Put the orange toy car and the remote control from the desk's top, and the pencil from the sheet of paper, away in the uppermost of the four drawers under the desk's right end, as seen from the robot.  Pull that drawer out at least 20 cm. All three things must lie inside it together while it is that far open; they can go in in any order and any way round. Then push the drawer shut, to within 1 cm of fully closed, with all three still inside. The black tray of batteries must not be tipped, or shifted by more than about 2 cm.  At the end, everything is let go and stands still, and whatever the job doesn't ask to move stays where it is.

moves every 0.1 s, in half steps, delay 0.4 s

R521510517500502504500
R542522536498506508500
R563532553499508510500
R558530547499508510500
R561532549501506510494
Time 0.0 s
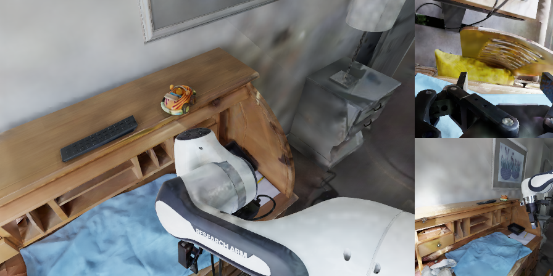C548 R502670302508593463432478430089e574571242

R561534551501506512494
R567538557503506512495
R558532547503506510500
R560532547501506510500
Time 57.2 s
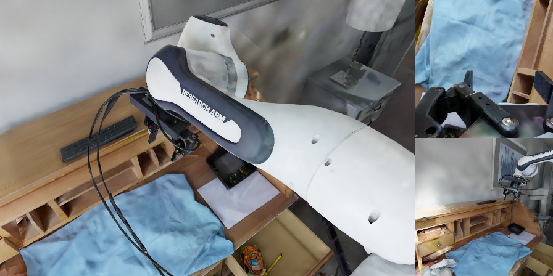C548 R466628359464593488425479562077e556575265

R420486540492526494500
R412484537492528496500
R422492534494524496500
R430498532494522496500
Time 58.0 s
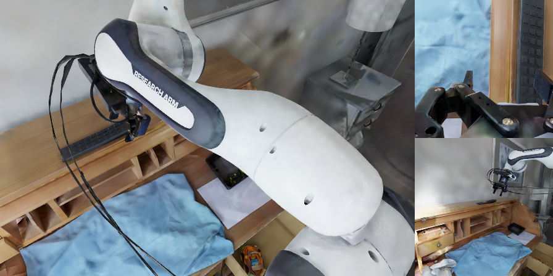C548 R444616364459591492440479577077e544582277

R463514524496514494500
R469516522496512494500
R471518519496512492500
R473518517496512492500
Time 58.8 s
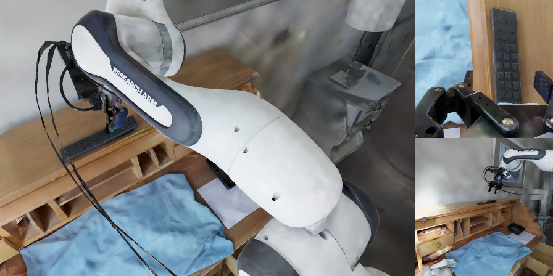C548 R434612367457590494447480583077e536588283

R491526514498508492500
R493526512498506492500
R495526512498506492500
R495524512500506494500
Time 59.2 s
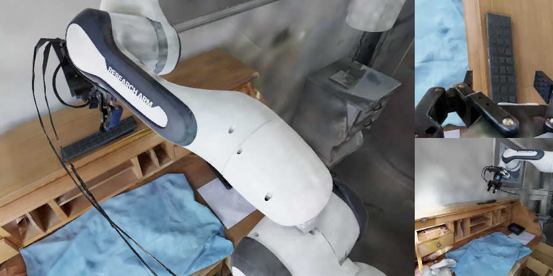C548 R432612368457590494448480583077e534590285

R497516512502504494500
R500508508
R504498504
R506496502
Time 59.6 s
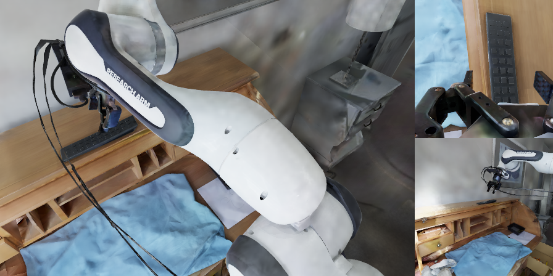C548 R431615368458591493450483585077e533592286

R506496500
R504498500
hold
hold
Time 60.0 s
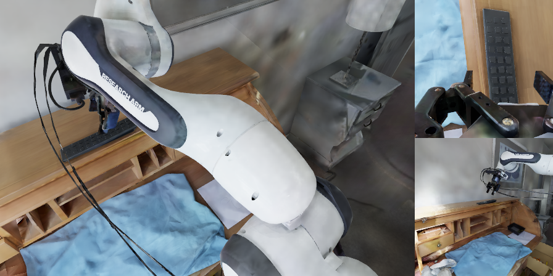C548 R430615369460591495450483585077e532593287

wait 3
R503520514494504502500
R504538530488506505500
R504554544484508507500
R501562552481510511500
R488566537480508507500
R473564519482506505500
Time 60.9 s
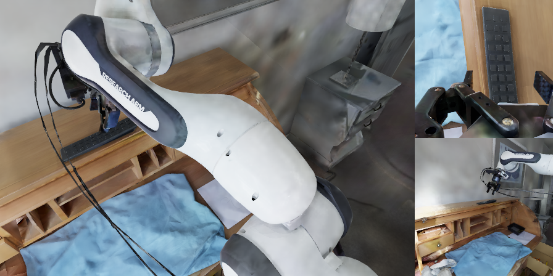C548 R432617371461592494451484586077e532595288

R466552504486502503500
R466542496488500503500
R472528495492500502500
R478518495492500502500
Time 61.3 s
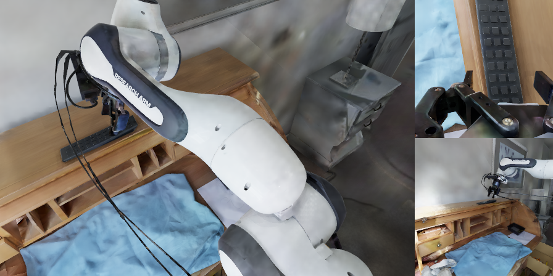C548 R433627376461591490455491589077e531598292

R482510495494502504500
R484508497494502504500e498506504
R486504497496502506500
R486502497496500506500
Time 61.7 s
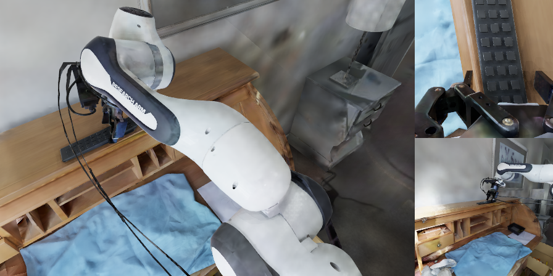C548 R430634376463592486454495589077e528602294

R488500499496500506460
R488500499496500506460
R488500499496502506460
R488500499496502506460
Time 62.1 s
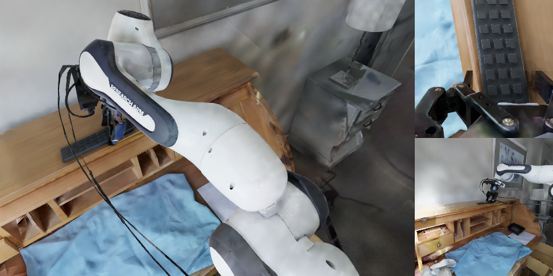C548 R430635376463592486454495589077e528603295

R490502501496502506460
R490502501498502506460
R492502502498500504460
R496504502
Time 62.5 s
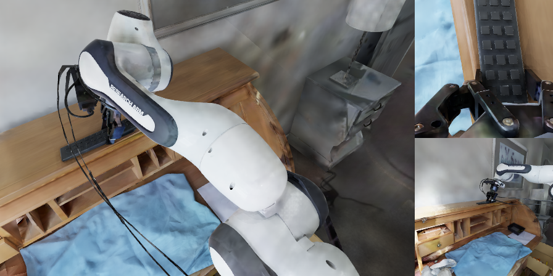C548 R429635375462591485454496589055e528603295

R498504500
R498504500
R498504500
R508484496
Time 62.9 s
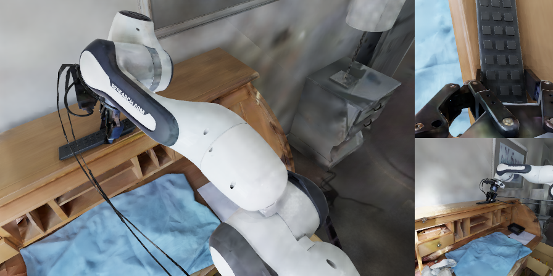C548 R428635376461591485455495589054e528603295

R515466489
R537446478
R556428467e544430454
R566426461
R568434459
R564450459
R556466465
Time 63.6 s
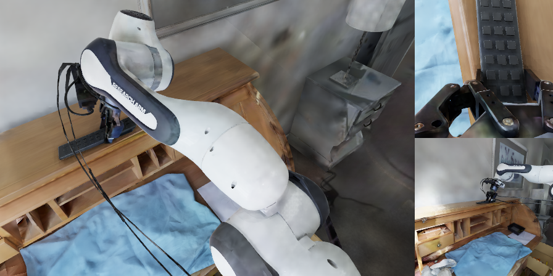C548 R430631375460590485455495589054e530600293

R551474469
R545476476
R543476480
R541474482
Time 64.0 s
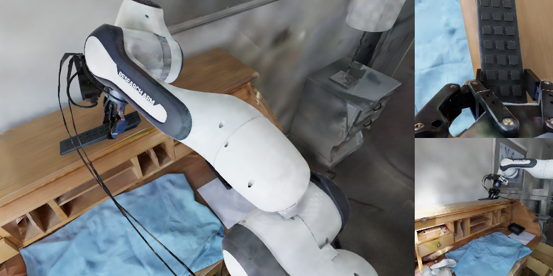C548 R435626371460590485456496590054e534594289

R539472484
R531472486
R528474491
R522478493
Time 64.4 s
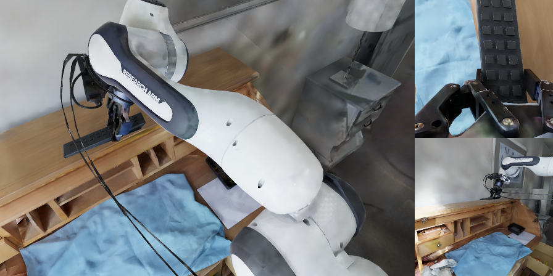C548 R438625369461591484456497590054e536591287

R520480495
R520480497
R518478497
R516480497
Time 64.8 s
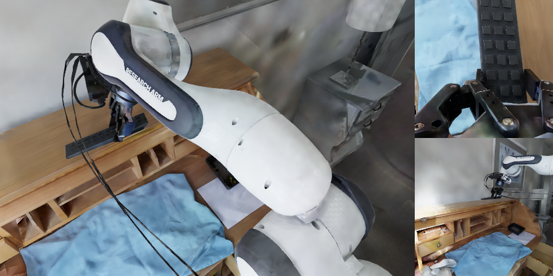C548 R440624368461591483455497589054e537589286

R512486495
R506494496
hold
R496504498
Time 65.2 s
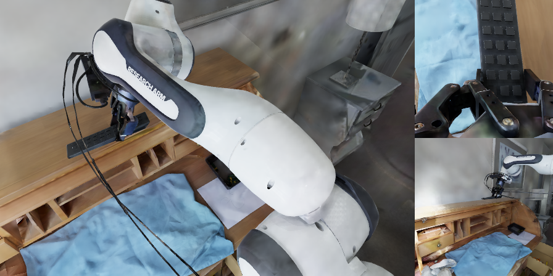C548 R442623368460590484455496589054e538588285

R494504500
R494502500
R496500502
R496500504
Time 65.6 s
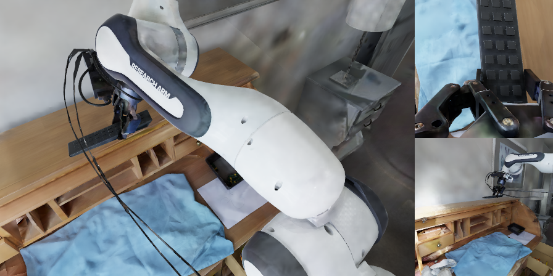C548 R443622367460590484454496589054e539587284

R498500504
R498500504
R496500504
R496500502
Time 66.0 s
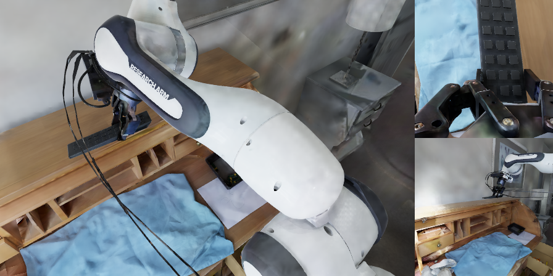C548 R443622367461591485454496589054e540586282

R496500502
R524510491504500492490
R551522481509498484490
R576530468513498475490
R572524466513498477490
R582524458513496475490
R592528455513494473490
R602536455515494471490
R584530462513494477490
R586532462513494477490
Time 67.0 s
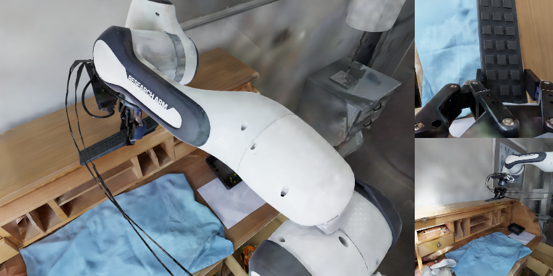C548 R450626365470595488454496588054e542583278

R590536459513494477490
R600540459513492475490
R582532464511492479490
R582534464511492479490
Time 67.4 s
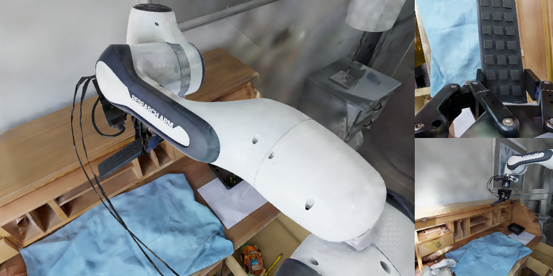C548 R460630361481598493452497587054e547579272

R586536466513492479490
R594542465513490477490
R578532468511490483490
R578534468511490483490
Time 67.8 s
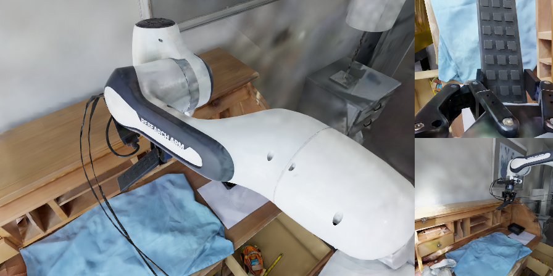C548 R471635357491600496450499586054e552575266

R583538470511490483490
R593544469511488479490
R575534474509490484490
R577536478509490486490
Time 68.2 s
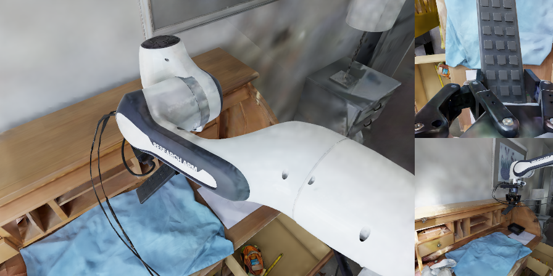C548 R481641353499600499447501585053e557573260

R579540480509488486490
R589546481509488486490
R575536484507488488490
R577538484507488488490
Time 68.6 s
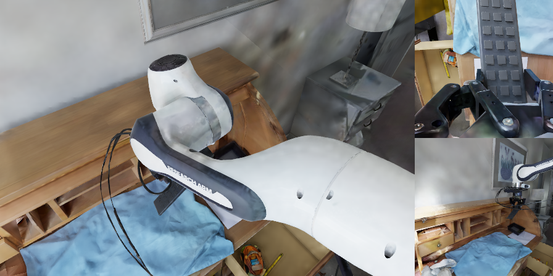C548 R490648350507600501445503583053e562572256

R579540488507488488490
R587548488507486488490
R572536490505488490490
R574540492506488492490
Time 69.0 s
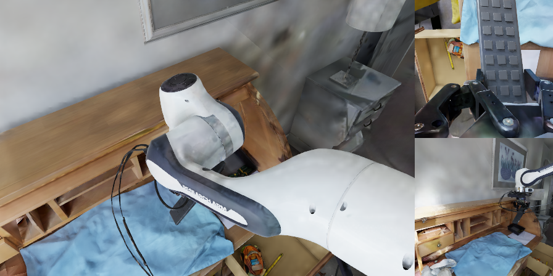C548 R501656348513599502442506581053e566571252

R574542494504488492490
R582550496504486492490
R570538496504488494490
R568542499504486494490
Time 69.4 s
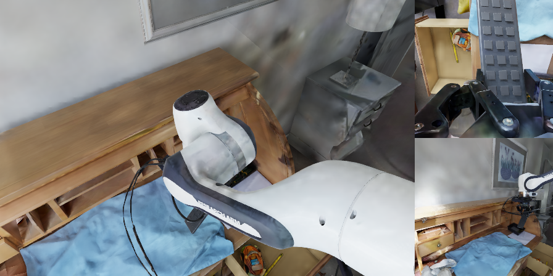C548 R509664346516599503439508579053e569571250

R570544500502486494490
R576554500502484494490
R564540503502488494490
R564542503500486496490
